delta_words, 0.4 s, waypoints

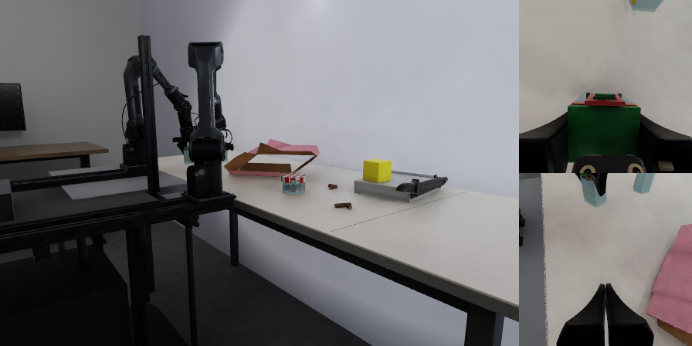R -198 195 1384, -26 64 72, 94 1 33, 0. L -321 217 1663, 10 97 21, 90 0 -43, 55. Camera 271, 0 18 98, 100 1 0

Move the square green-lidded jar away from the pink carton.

L right 2 down 7 away 6 tipaway 1 ccw 1 tipright 1 close 7
